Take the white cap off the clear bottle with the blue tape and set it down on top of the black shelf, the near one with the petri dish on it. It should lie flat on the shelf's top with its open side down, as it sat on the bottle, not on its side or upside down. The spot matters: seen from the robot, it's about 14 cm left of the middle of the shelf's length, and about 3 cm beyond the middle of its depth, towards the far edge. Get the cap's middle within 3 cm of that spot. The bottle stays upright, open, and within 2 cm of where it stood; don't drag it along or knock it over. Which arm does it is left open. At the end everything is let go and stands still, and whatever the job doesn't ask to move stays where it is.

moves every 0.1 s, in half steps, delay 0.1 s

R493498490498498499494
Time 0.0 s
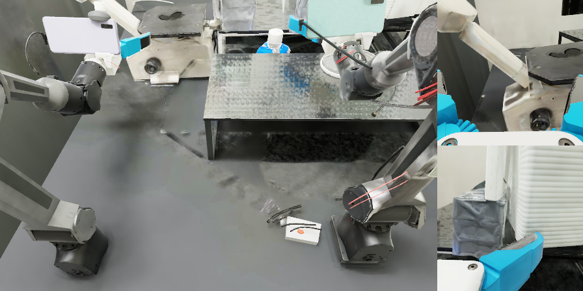C550 R564587435504504600600499497157 L425593435499504600600509500157

R489496482496496500494
R464496459491490500480
R439492441487484501482
R410496433482478501468
R388502432480474500477
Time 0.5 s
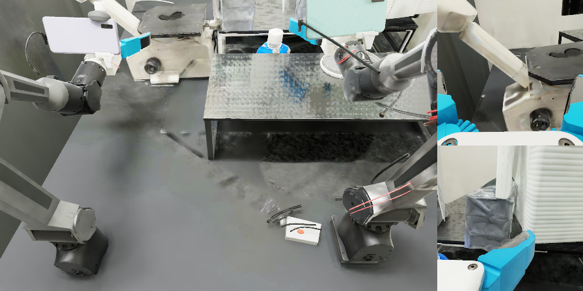C550 R559586429499510600600499501129 L425593435499504600600509500157

R387512440480474500477
R394516448480476500488
R424516465485484500494
R448510479489490500500
R475496491
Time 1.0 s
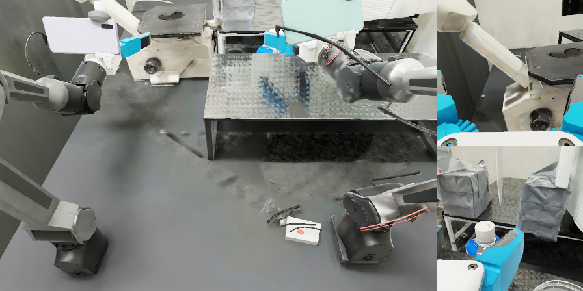C550 R538590418482524596598500518100 L425593435499504600600509500157

R490484498
R497480501
R498478504
R498478504
R499480502
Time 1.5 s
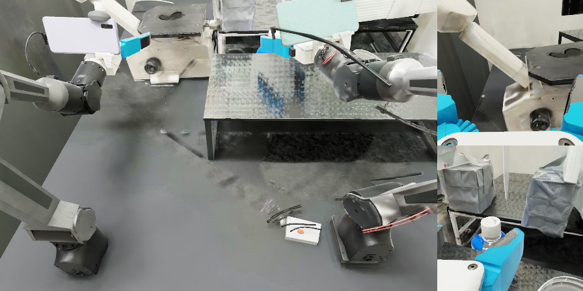C550 R536591417481526595598500519100 L425593435499504600600509500157

R499484502
R499490502
R499494502
hold
hold
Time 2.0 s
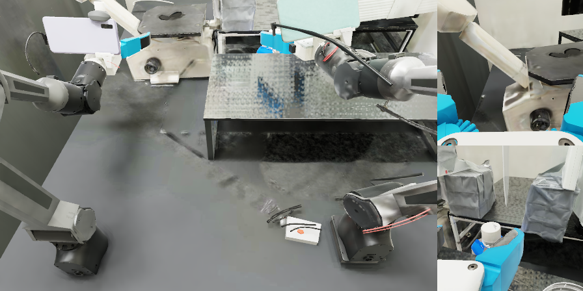C550 R536589418481524595598500519100 L425593435499504600600509500157

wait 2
R499506508
R499512517
R497524540501500503494
R494536561501502503494
R492536575502502501490
R494532581503502499492
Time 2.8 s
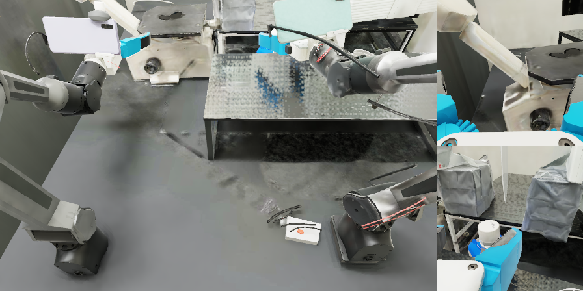C550 R535594424481525595598501519093 L425593435499504600600509500157

R494520566503502499493
R497510549
R500504529502500501489
R502500514504500502490
R504502506502500501495
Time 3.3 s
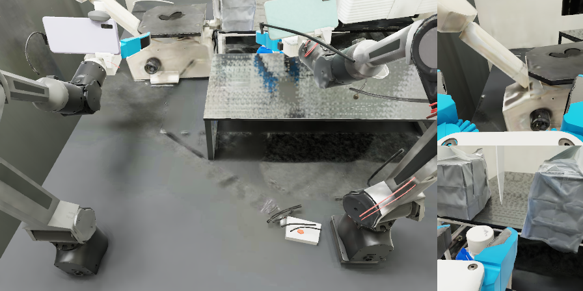C550 R533597434482525595598500519076 L425593435499504600600509500157

R502502505
R503506503
R503506503
R501502503502500501491
R501500503502500501490
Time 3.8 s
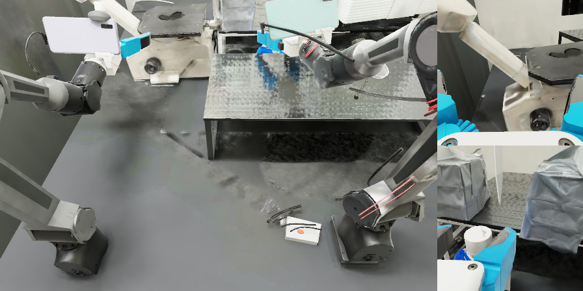C550 R534598435482524595598500519073 L425593435499504600600509500157

R500500500500500500495
hold
R501504498
R501504498
R501504498500500500492
R501504498500500500492
hold
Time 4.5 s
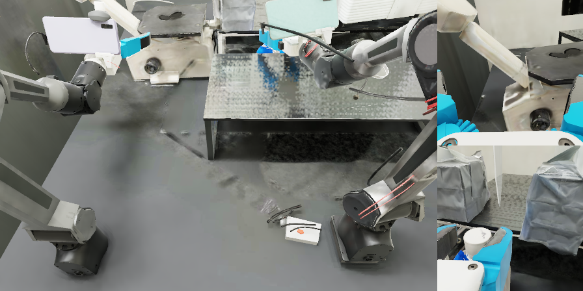C550 R534597435482523596598500519061 L425593435499504600600509500157

hold
hold
hold
R500500500500500500492
R499498502500500500492
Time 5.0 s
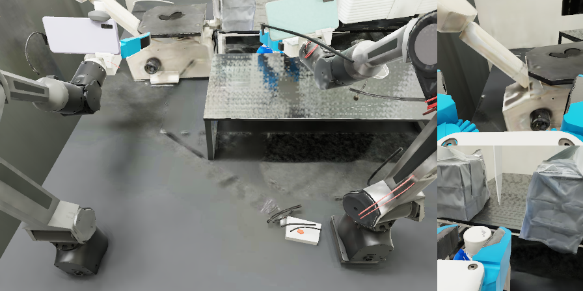C550 R534598435482524595598500519055 L425593435499504600600509500157

hold
hold
hold
hold
R500500500500500500460
R500500500500500500460
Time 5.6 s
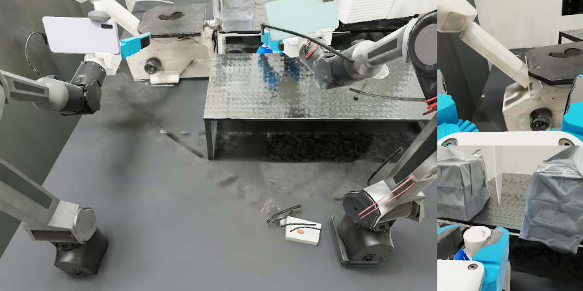C550 R534598435482524595598500519046 L425593435499504600600509500157

R499500502500500500460
R497498501500500500460
R498498499500500500460
R500488500
R500476500
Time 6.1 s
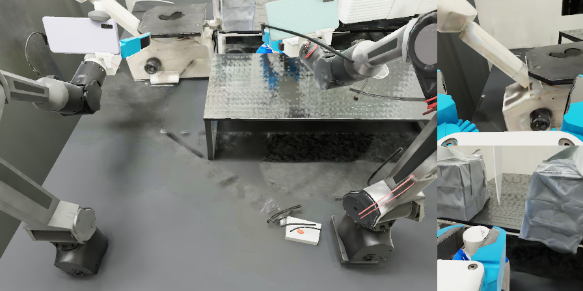C550 R534598435482524595598500519040 L425593435499504600600509500157

R498464499
R500454500
R500462500
R498474499
R500484500
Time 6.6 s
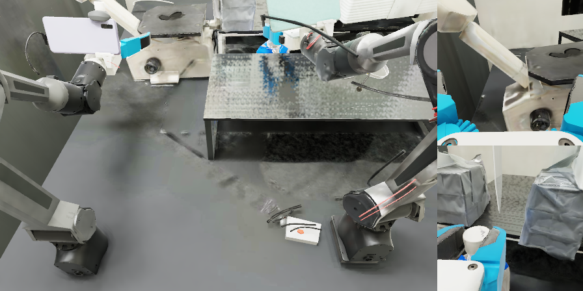C550 R534594435482525595598500519040 L425593435499504600600509500157

R500486500
R500484500
R500484500
R500486500
R501492498
hold
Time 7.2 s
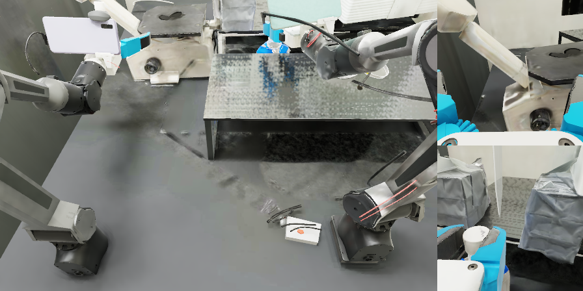C550 R534592435482524595598500519040 L425593435499504600600509500157

hold
hold
hold
R502502486
R504502471
R502504433
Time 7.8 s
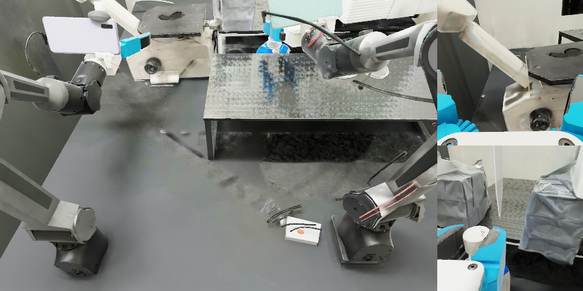C550 R534591434482523596598500519040 L425593435499504600600509500157

R498508403498498499490
R484518372498490499490
R470526359498484499490
R462540362498482499490
R458550371496480498490
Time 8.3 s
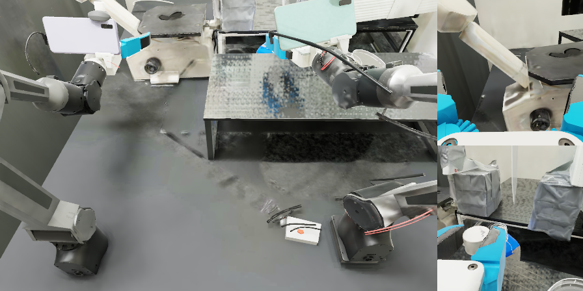C550 R532591412477522595597500524040 L425593435499504600600509500157

R472552411496486498490
R486552443496492498490
R495542473
R499526488
R501512498
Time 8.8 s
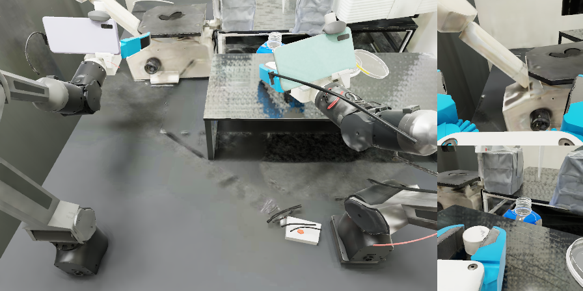C550 R526600396469524592595500532040 L425593435499504600600509500157

R502512501
R502512501500500500522
R500514500500500500522
R500512500500500500519
R500512500
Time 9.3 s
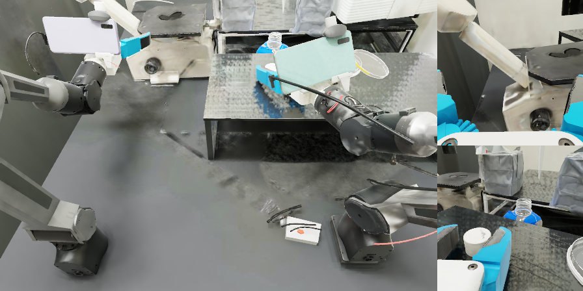C550 R526600396469522592595500532060 L425593435499504600600509500157

R501512498
R501512498
R501512498
R503498493500500500512
R506482487502500501512
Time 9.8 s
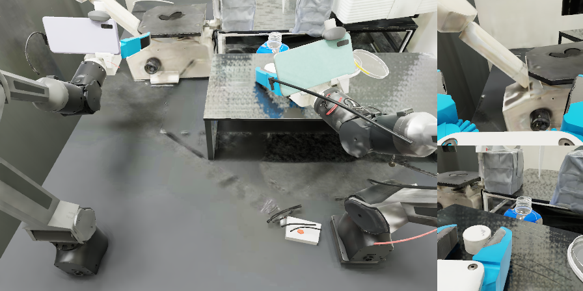C550 R526601396469523592595500532064 L425593435499504600600509500157

R513462466504500502533
R520452447505500502527
R520464447504500502514
R518482455502500501500
R511500472
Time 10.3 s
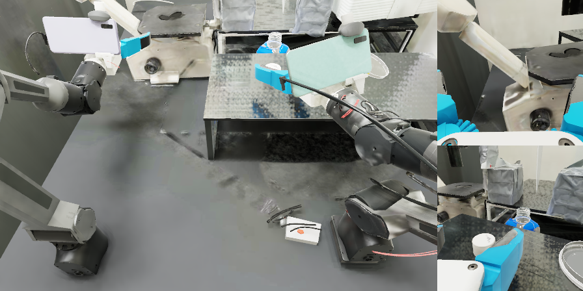C550 R529592389468517593594500533099 L425593435499504600600509500157

R507504485
R505504494
R503502497
hold
hold
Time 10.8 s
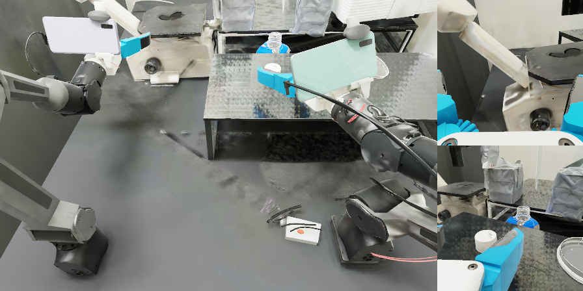C550 R529592387468518593594500533099 L425593435499504600600509500157

hold
hold
hold
hold
hold
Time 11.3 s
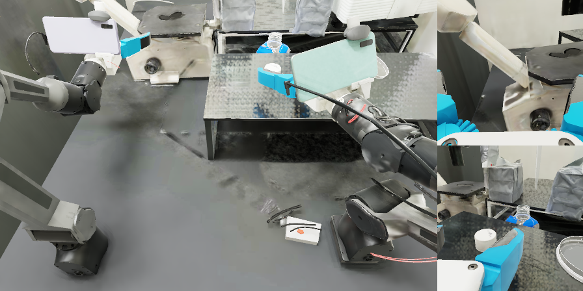C550 R530593387468518593594500533099 L425593435499504600600509500157

hold
hold
hold
hold
hold
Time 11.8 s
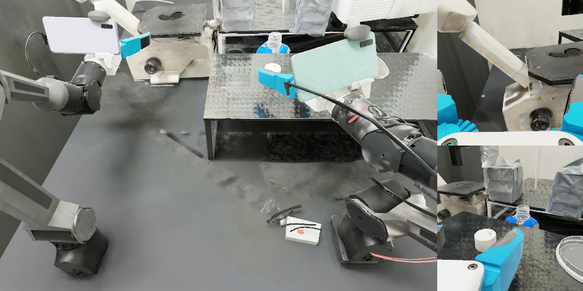C550 R530593387468518593595500533099 L425593435499504600600509500157

hold
hold
hold
hold
hold
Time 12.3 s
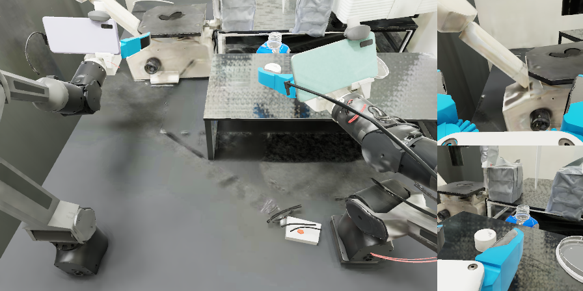C550 R530593387468518593595500533099 L425593435499504600600509500157

done
